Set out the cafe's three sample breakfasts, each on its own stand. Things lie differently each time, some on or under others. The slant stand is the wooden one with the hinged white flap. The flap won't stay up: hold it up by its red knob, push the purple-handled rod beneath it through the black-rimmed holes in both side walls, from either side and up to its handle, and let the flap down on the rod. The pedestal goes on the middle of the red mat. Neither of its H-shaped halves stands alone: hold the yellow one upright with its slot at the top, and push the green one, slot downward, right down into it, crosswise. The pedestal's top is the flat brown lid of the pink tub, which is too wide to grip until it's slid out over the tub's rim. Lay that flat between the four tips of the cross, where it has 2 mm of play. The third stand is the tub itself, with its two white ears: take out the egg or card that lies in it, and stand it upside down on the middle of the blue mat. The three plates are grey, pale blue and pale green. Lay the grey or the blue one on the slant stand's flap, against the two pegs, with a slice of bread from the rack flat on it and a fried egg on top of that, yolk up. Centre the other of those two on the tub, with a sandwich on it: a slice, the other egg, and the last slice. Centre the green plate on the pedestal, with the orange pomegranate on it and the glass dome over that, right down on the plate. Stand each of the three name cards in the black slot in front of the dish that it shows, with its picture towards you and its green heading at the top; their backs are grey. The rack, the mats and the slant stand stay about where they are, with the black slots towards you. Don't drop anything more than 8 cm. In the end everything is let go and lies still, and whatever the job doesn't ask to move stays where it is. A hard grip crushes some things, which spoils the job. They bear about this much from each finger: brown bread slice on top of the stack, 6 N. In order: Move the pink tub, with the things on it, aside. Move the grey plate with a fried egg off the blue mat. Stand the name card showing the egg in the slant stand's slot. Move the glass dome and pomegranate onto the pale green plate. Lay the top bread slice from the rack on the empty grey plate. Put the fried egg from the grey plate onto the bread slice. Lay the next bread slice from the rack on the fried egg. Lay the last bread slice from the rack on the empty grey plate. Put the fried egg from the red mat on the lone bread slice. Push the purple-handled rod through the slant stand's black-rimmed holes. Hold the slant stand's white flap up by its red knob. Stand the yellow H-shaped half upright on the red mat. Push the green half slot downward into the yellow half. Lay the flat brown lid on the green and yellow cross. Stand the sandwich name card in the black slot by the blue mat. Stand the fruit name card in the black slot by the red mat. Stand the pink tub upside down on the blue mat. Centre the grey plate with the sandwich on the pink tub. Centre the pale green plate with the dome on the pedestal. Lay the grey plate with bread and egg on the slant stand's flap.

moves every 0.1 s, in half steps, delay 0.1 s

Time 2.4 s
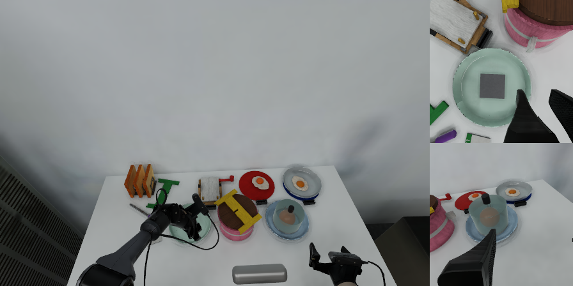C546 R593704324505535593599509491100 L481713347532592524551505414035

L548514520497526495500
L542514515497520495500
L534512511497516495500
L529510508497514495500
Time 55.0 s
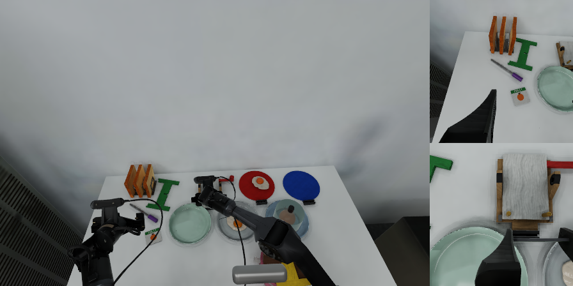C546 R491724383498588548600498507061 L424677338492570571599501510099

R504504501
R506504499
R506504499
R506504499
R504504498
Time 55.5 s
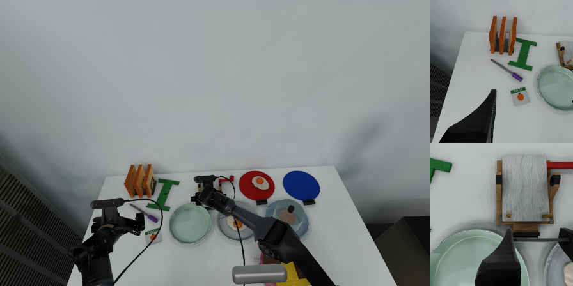C546 R491724384498588547600499506061 L424677338492570571599501510099

R504504498
R503502500
hold
R503506500
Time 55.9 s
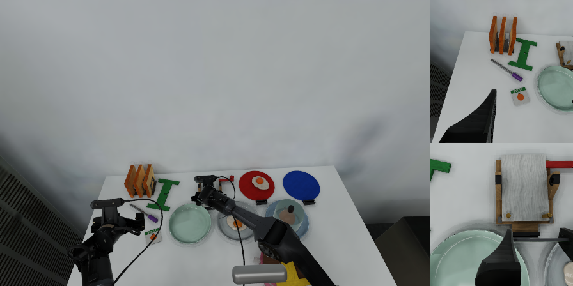C546 R491724384498588547600499505061 L424677338492570571599501510099

R504510498497498500490
R504512495
R501508498
R499504502
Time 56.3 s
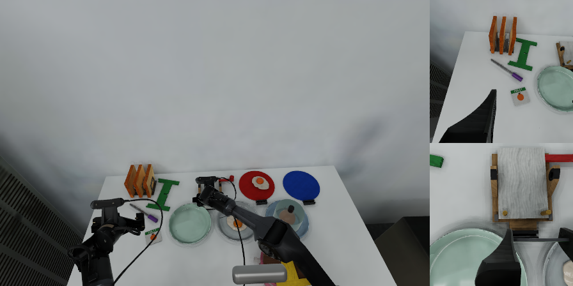C546 R492726383500589545600498504061 L424677338492570571599501510099

R499506502
R499508502
R499510502
R498510503
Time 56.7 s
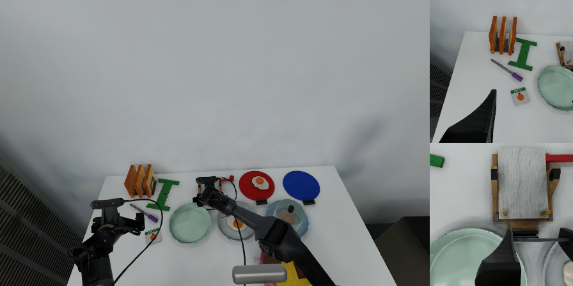C546 R492726383499589545600499505061 L424677338492570571599501510099

R496510502504498501490
R498510503
R496512505504498501490
R496512505506496499490
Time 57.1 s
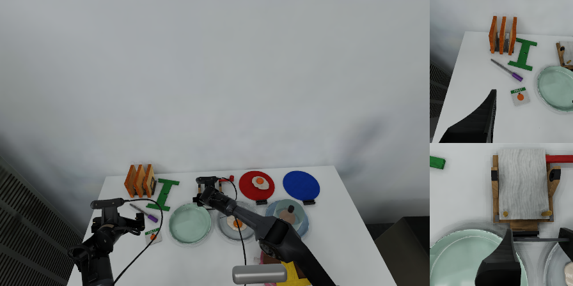C546 R492726383498589546600500505061 L424677338492570571599501510099

R496512505506496499490
R497512500516496500490
R498514496524498501490
R499514494530498501490
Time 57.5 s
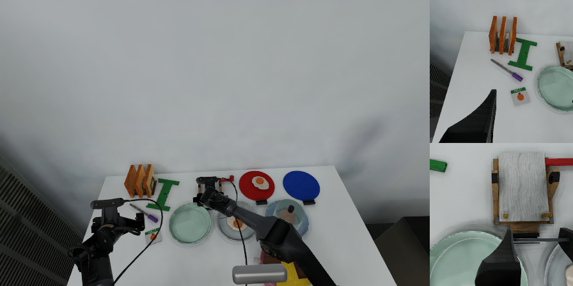C546 R492726384498587550600500505061 L424677338492570571599501510099

R498514493533498500490
R497520495523496500490
R496526499512496501490
R497524500
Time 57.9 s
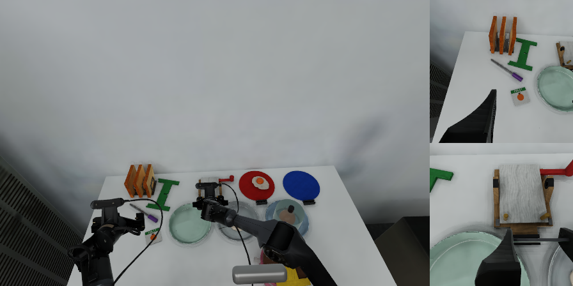C546 R492726383497578563600500505061 L424677338492570571599501510099

R498522496
R497504498
R497506498
R497506498
R495504496
R497504498
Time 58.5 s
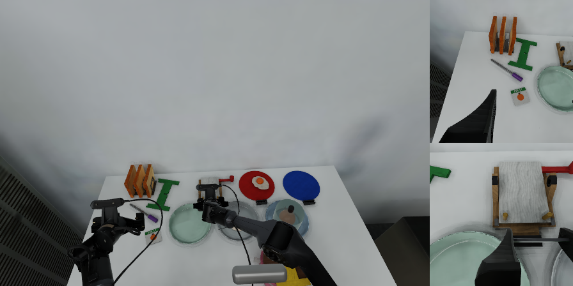C546 R492728383497577563600500505061 L424677338492570571599501510099

R497504498
R498504499
R498504499
R498504499
